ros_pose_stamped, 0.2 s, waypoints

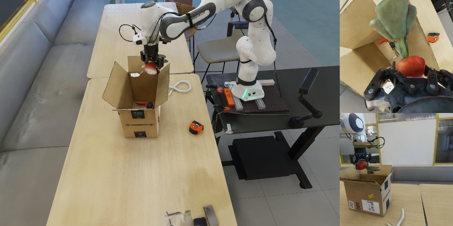R 615 123 382, 0 5 -100, -76 64 3, 72. Camera 578 1097 1104, -4 -67 -74, -100 6 0
pose: {position: {x: 0.6147, y: 0.1228, z: 0.3824}, orientation: {x: -0.422, y: 0.906, z: 0.021, w: 0.011}}
gripper: {position: 0.0716}

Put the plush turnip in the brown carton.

pose: {position: {x: 0.6474, y: 0.1391, z: 0.3429}, orientation: {x: -0.503, y: 0.863, z: 0.055, w: 0.011}}
gripper: {position: 0.0318}
